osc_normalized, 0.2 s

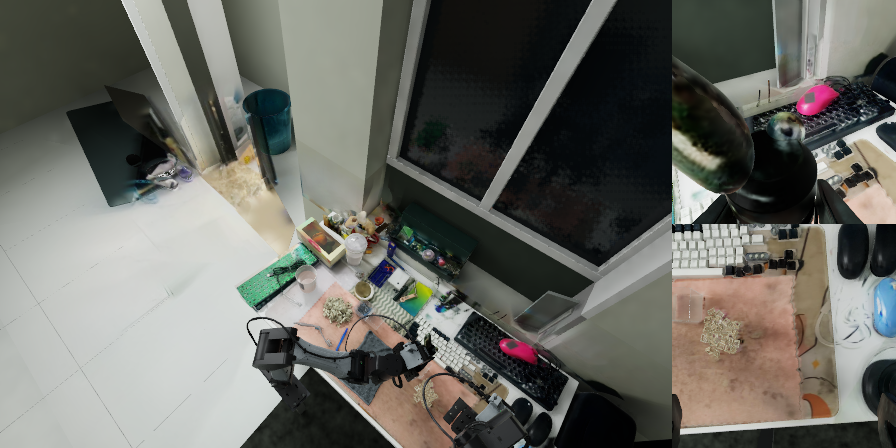R 273 -270 316, 48 0 -88, 1 -100 1, 98. L 354 -78 244, 90 -38 -20, -39 -92 -1, 35. Camera -39 -81 1301, 41 42 -81, 71 -70 0

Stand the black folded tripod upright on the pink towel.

[0.000, 0.000, 0.000, 0.000, 0.000, 0.000, -1.00, -0.153, -0.020, -0.027, 0.007, 0.003, 0.023, 1.00]
